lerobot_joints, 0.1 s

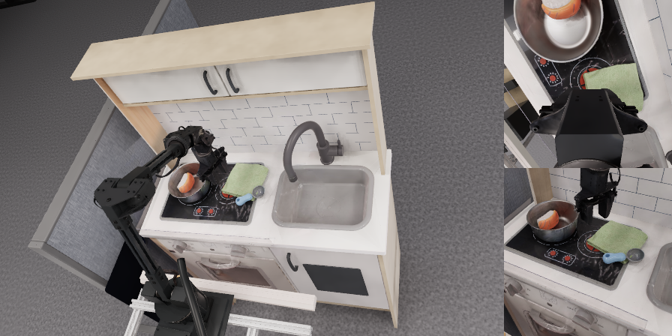R joints 0 16 13 4 63 -69, 333 15 88, -4 6 -100, 92 -39 -6, 35. Camera -183 -507 896, 51 41 -76, 25 -91 -32
{"j1.pos": 0.4, "j2.pos": 15.6, "j3.pos": 12.7, "j4.pos": 4.3, "j5.pos": 63.0, "j6.pos": -68.5, "grip.pos": 68}

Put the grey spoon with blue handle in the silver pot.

{"j1.pos": -1.7, "j2.pos": 13.9, "j3.pos": 15.0, "j4.pos": 2.8, "j5.pos": 62.1, "j6.pos": -78.9, "grip.pos": 70}
